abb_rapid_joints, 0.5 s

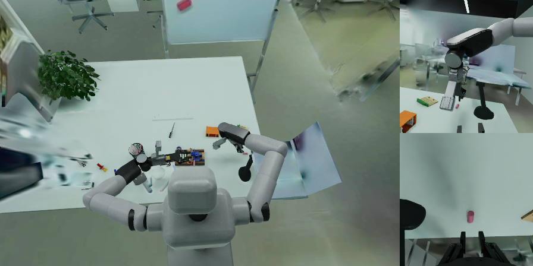R joints 89 32 -120 -76 -3 52 78, 458 -309 67, -3 -50 -87, 100 -8 1, 21. L joints -44 56 80 -90 -69 -21 -47, 384 32 184, 12 -99 -2, -98 -13 15, 28. Camera -170 4 1345, 51 -3 -86, -6 -100 0
T_ROB_R: MoveAbsJ [88.6,32.4,-119.5,-76.2,-3.2,52.3,78.3], vmax, fine, tool0;
T_ROB_R: g_MoveTo 20.5;
T_ROB_L: MoveAbsJ [-44.2,55.7,80.3,-90.2,-69.1,-21.4,-47.5], vmax, fine, tool0;
T_ROB_L: g_MoveTo 27.7;

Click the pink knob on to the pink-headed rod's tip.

T_ROB_R: MoveAbsJ [90.2,32.8,-125.5,-75.0,4.4,50.1,71.5], vmax, fine, tool0;
T_ROB_R: g_MoveTo 19.7;
T_ROB_L: g_MoveTo 26.6;
